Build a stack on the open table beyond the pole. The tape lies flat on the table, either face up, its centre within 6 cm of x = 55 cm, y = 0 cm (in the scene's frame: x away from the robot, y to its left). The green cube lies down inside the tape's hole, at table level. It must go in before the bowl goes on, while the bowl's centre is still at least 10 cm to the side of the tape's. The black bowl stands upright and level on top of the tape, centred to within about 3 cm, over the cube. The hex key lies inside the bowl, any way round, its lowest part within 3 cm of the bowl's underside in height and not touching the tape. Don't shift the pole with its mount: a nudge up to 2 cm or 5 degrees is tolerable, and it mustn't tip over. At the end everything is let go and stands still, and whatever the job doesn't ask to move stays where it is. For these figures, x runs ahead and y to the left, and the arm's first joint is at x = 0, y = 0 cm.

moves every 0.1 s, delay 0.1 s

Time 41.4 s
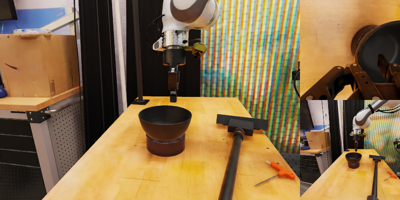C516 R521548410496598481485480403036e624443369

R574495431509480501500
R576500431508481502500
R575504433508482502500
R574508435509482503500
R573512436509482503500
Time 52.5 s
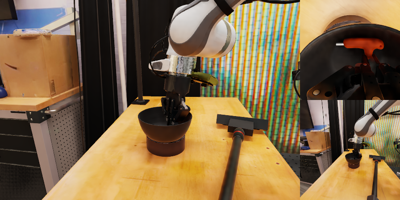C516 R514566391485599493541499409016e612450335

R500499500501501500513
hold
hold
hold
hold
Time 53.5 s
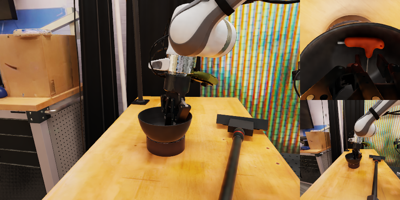C516 R514565392485599494541501409033e612450333

R500478499
R500462498
R500451498
R500439498
R501432499
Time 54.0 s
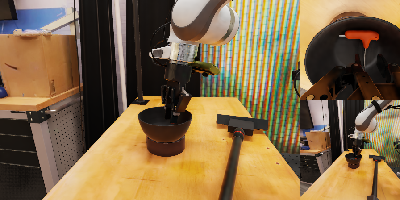C516 R514555391483598493540500408033e616449331

R502437500501499497500
R503444501501499497500e512499495
R505465502501499497500e507498500
R505482502500500497500
R506496503500500496500
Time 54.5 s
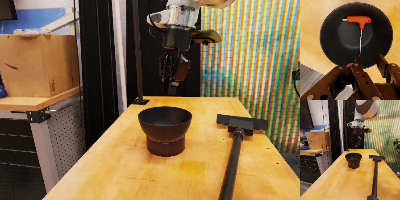C516 R513534391482598494541502409033e622450326

R506501503499500496500
R506502503499499496500
R505502503499499497500
R503501503
R501500503
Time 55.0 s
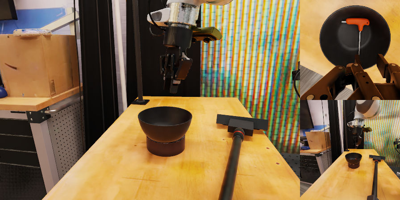C516 R514534391484599495541502409033e622450326

R500500503
R499500502
R498500501
R498500500
hold
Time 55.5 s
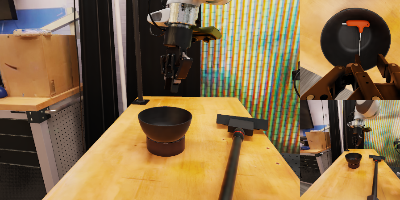C516 R515534392485599494541500409033e622449328

hold
hold
hold
hold
hold
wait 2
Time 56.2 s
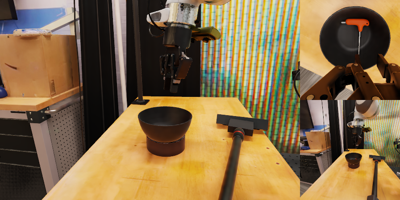C516 R514534391485599493541500409033e622449328

hold
hold
hold
hold
hold
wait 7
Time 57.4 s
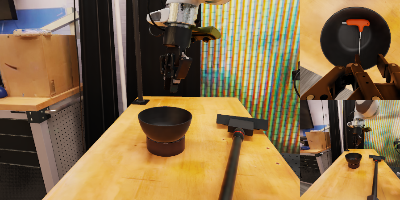C516 R514534391485599494541500409033e622449328

done
